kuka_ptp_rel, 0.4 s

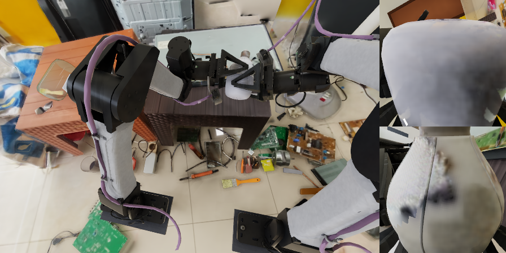R joints -3 112 78 -56 -69 -21, 362 -61 124, 4 93 -36, 34 -35 -87, 74. L joints -13 125 62 69 76 107, 402 -60 141, 1 -100 3, 39 -2 -92, 78. Camera 48 -6 512, 40 15 -91, 18 -98 -9

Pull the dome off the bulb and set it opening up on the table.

R: PTP_REL {A1 -0.52, A2 -1.80, A3 -3.68, A4 0.69, A5 0.00, A6 -1.35}
R: GRIP(57.7)
L: PTP_REL {A1 0.33, A2 0.78, A3 3.39, A4 -2.64, A5 0.64, A6 0.05}
L: GRIP(57.9)
